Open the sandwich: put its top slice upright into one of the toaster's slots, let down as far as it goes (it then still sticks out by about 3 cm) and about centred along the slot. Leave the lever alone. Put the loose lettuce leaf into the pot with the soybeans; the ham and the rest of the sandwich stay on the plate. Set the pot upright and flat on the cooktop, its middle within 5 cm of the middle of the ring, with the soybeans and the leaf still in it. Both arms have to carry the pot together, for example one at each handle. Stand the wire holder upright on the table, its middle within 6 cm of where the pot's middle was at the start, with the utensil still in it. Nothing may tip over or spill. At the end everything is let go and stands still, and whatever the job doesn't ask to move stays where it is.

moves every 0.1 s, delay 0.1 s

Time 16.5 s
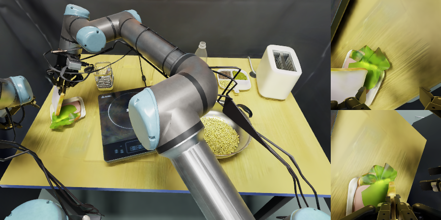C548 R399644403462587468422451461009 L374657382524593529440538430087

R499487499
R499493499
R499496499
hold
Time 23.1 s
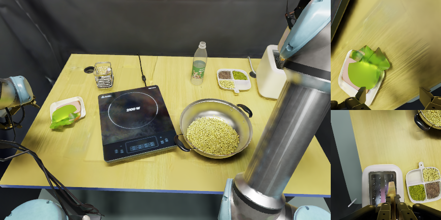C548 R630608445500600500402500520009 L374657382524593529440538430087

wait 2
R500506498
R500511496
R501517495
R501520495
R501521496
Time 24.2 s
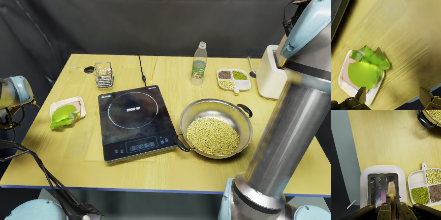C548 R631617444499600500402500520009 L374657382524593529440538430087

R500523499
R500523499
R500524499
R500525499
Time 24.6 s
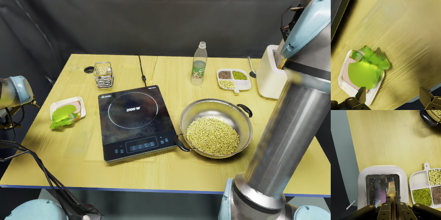C548 R631623443500600500402500520009 L374657382524593529440538430087

R500525499
R500526499
R499525499
R499520500
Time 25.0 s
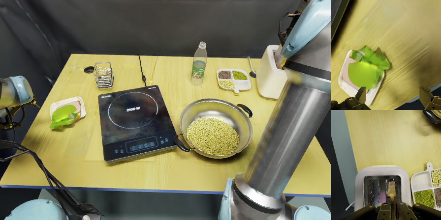C548 R631629443500600500402500520009 L374657382524593529440538430087

R499517500
R499515500
R499511500
R499508499
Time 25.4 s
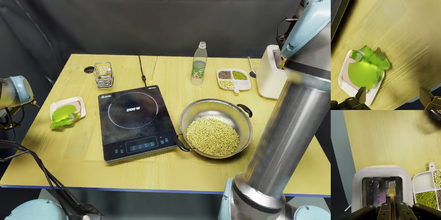C548 R631633443500600500402500520009 L374657382524593529440538430087

R499504499500500500537
R499502499500500500538
R499495499500500500540
R500489500500500500540
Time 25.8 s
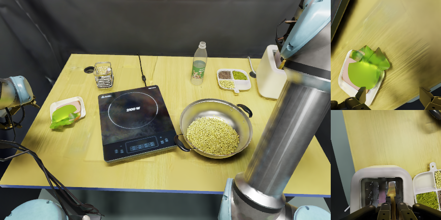C548 R631633443500600500402500520024 L374657382524593529440538430087

R500483500500500500540
R500478500500500500540
R500475500500500500540
R500474500500500500540
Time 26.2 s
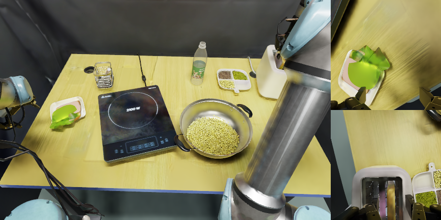C548 R631630443499600499402500520054 L374657382524593529440538430087

R500474500500500500534
R500474500500500500521
R499479500500500500507
R499485499
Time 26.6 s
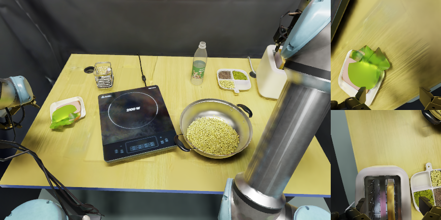C548 R631624443499600499402499520088 L374657382524593529440538430087

R499490499
R499494499
R500496500
R500496500
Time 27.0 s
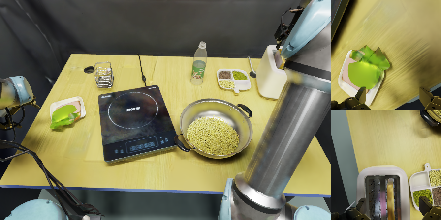C548 R631623443499600499402499520088 L374657382524593529440538430087

R500497500
R500498500
hold
hold
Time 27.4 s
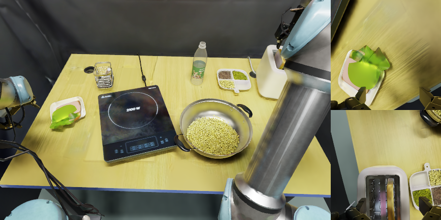C548 R631622443499600499402500520088 L374657382524593529440538430087

hold
hold
L504504500503500497460
L508509500506500495460
L511514499509501492460
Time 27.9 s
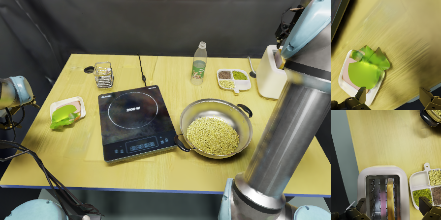C548 R631622443499600499402500520088 L375658382526592531440540430081

L514517498511501490490
L515518498512501489460
L516519498512501489470
L516519498512501489483
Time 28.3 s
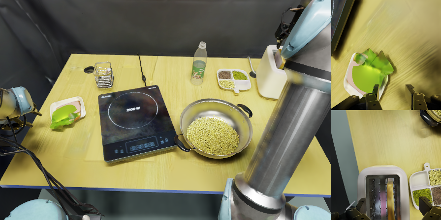C548 R631622443499600499402500520088 L378662382534586539444551435043

L516519498512501489482
L516519497513500489491
L516519497513500489500
L515518499511500490500
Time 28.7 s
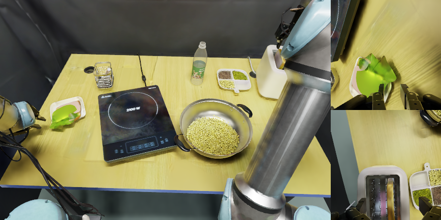C548 R631622443499600499402500520088 L381666381540579546448561441030

L515517500510500491500
L513516503507501493500
L512515505505500495500
L511515506503500497500
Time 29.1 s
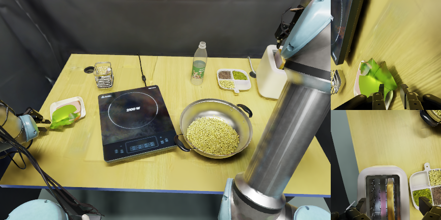C548 R631622443499600499402500520088 L385670382546572552452569446030

L510514507
L508511506
L506508504
L504503502500500500488
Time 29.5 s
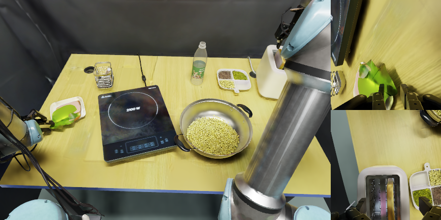C548 R631622443499600499402500520088 L387673383546571553453571447030

L502500501500500500488
L501494500500500500470
L501488500500500500470
L501483501500500500478
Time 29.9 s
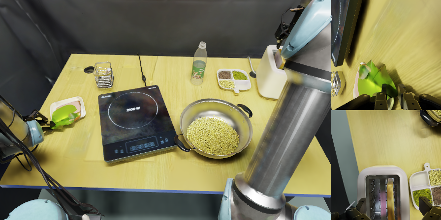C548 R631622443499600499402500520088 L387673383546571553453571447018

L502479502500500500482
L503478503500500500489
L503477504500500500490
L504477504500500500490
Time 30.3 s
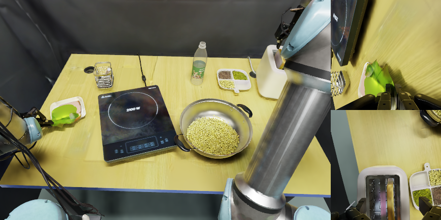C548 R631622443499600499402500520088 L387668384546571553453571447009

L504477505
L505477506
L506477507
L507477508
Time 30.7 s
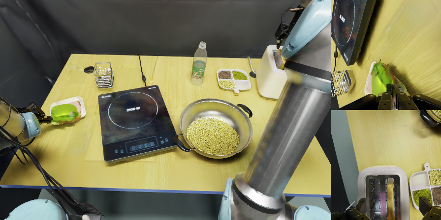C548 R631622443499600499402500520088 L388662385546571553453571447006

L508478508
L508479509
L509479510
L508479510
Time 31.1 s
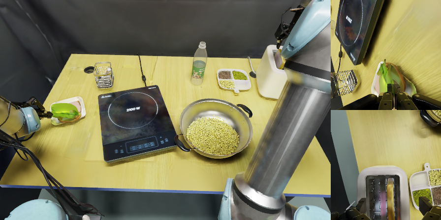C548 R631622443499600499402500520088 L390657387546571553453571447004

L508479510
L507478508
L506478507
L505477505
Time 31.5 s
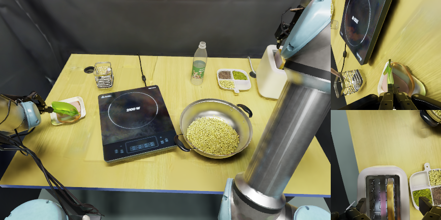C548 R631622443499600499402500520088 L392651389546571553453571447002

L504476504
L502476503
L502475502
L501481501
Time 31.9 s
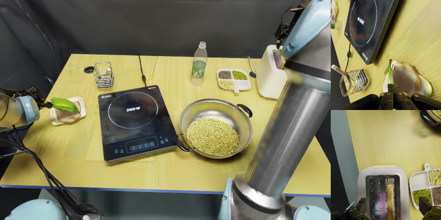C548 R631622443499600499402500520088 L393646390546571553453571447002

L501487501
L500492500
L500496500
L500498500
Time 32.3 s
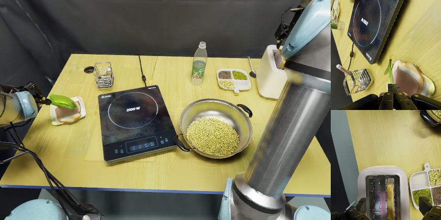C548 R631622443499600499402500520088 L393643390546571553453571447002

hold
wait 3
L507498502499501500498
L525491504499502501498
L551481505499504501498
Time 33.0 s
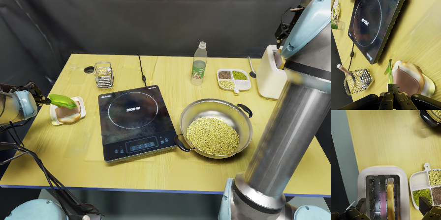C548 R631622443499600499402500520088 L394643390547571553453571447002

L579470504499505501498
L603462499500506501498
L618456491501506500498
L594465490501505500498
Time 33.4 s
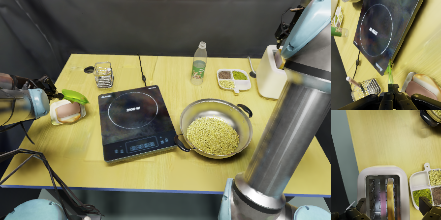C548 R631622443499600499402500520088 L413635391548572551450570449002

L594465483501505498498
L587467478502504497498
L581469475502504496498
L566475477502503496498
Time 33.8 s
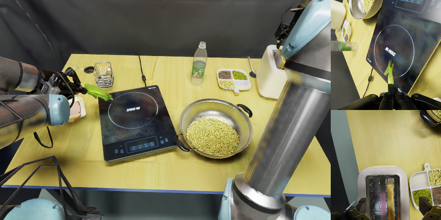C548 R631622443499600499402500520088 L436626388551570550449571452002

L545483483501502497498
L527491489
L514496494
L506499497
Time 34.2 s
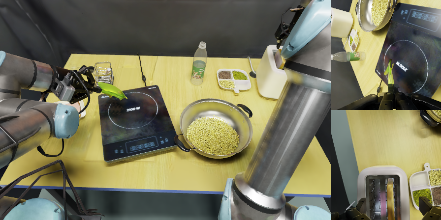C548 R631622443499600499402500520088 L447622384553569549450573453002

L503500498
hold
hold
hold
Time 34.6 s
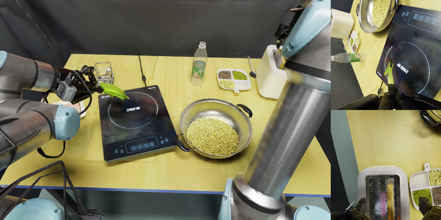C548 R631622443499600499402500520088 L447622383554568549450573453002

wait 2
L503501502
L513502507500501501498
L529504513500503501498
L550507519499504502498
L573508523500506502498
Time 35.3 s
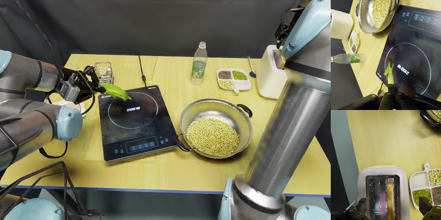C548 R631622443499600499402500520088 L451623385554569548449572454002

L596510524500507502498
L617512520500507502498
L636513512501508501498
L609510506501506501498
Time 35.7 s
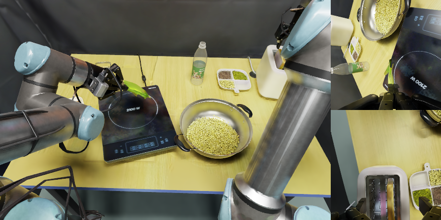C548 R631622443499600499402500520088 L475626391555570545445571456002

L619510496502506499498
L626510485502506498498
L601508485502505498498
L611508474502505497498
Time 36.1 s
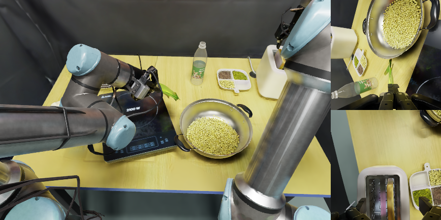C548 R631622443499600499402500520088 L504628390558569543443572460002

L613508464502506496498
L617509454502506495498
L613509448502506495498
L597508449501505495498
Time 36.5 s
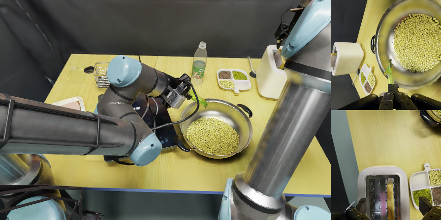C548 R631622443499600499402500520088 L533631380562567541444575465002

L573506458501504496498
L548503471500502497498
L528501483
L515500492
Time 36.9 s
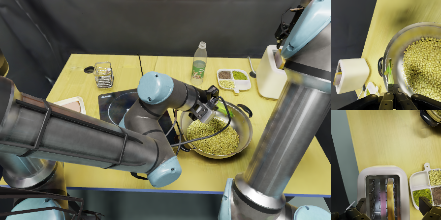C548 R631622443499600499402500520088 L547632372565565540445576466002

L508500496
L504500499
L502500500
hold
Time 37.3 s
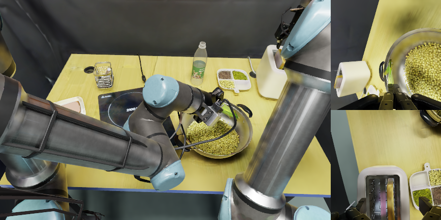C548 R631622443499600499402500520088 L549632371565564540445576466002

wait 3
L499505500
L499511500
L499517500
L499522500
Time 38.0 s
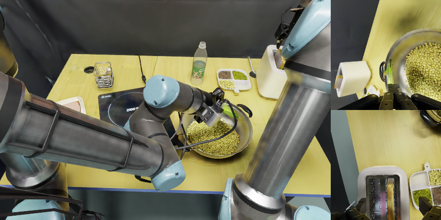C548 R631622443499600499402500520088 L549633371565564540445577466002

L499523500
L499524500
L499524500
L499525499
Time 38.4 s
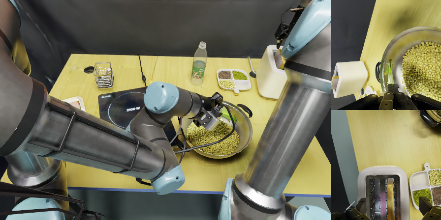C548 R631622443499600499402500520088 L549639371565564540445577466002

L499525499
L499525499
L499525499
L499525499
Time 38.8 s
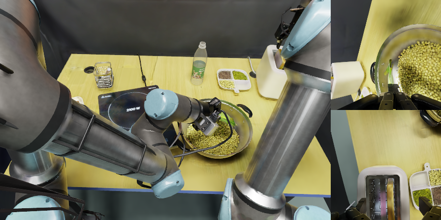C548 R631622443499600499402500520088 L549645371565564540445577466002

L498525499500500501498
L498525499499500502498
L496524497498500505498
L494524496496500507498
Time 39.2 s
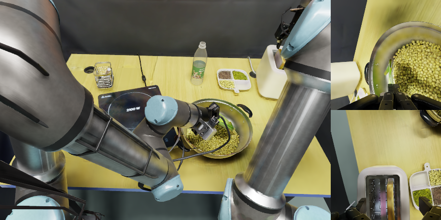C548 R631622443499600499402500520088 L548650371565565540445576466002

L492523495495500510498
L490523493493500511498
L490522493492500513498
L489521493491500513498
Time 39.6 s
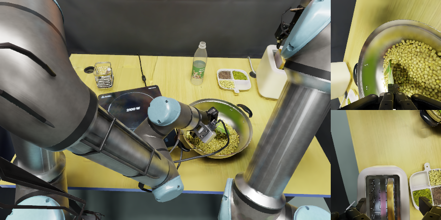C548 R631622443499600499402500520088 L546656370558573536438569462003

L490517494493500511523
L492511496495500508523
L495506497497500504522
L497503498499500502521
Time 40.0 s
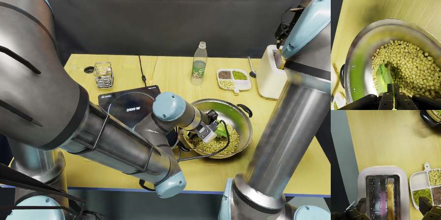C548 R631622443499600499402500520088 L544660368553579532433562459019

L497495498499500501538
L495490497500500500524
L493485495500500500524
L491482494500500500524
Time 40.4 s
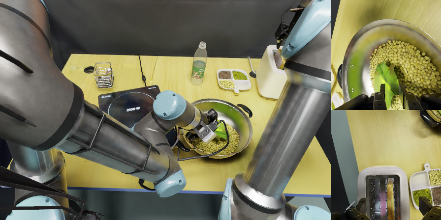C548 R631622443499600499402500520088 L543658368552579532433561459044

L489482493499500501512
L488482493499500502500
L485485492497500506537
L483487491495500508537
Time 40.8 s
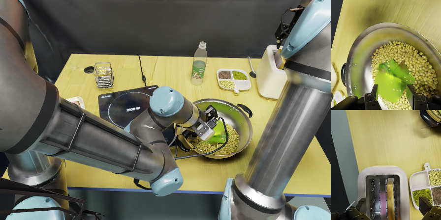C548 R631622443499600499402500520088 L540653366551580531431560458050

L481492490493500512537
L480494490491500514538
L478497490490500516526
L477499490489500517511
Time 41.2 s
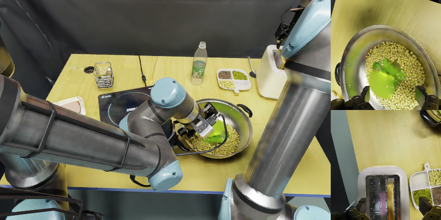C548 R631622443499600499402500520088 L537652364543586526426550455088

L476500490489500518500
L476500490489500518500
L476500490489500518500
L477500490489500517500
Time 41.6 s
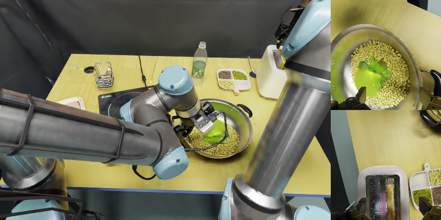C548 R631622443499600499402500520088 L531652362529594518420534451087

L482500492491500513500
L483499492492500513500
L484499493493500512500
L485500494493500511500
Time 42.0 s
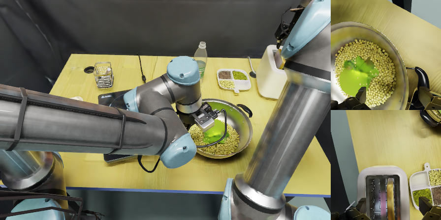C548 R631622443499600499402500520088 L526652360518598511417521449087

L485500494493500511500
L486500494493500510500
L487501494494500510500
L488501495494500509500
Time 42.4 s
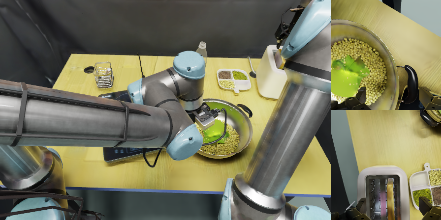C548 R631622443499600499402500520088 L522652358508600504415509448087

L488497495495500509500
L488493494495500508500
L488488494497500506500
L489484494498501504500
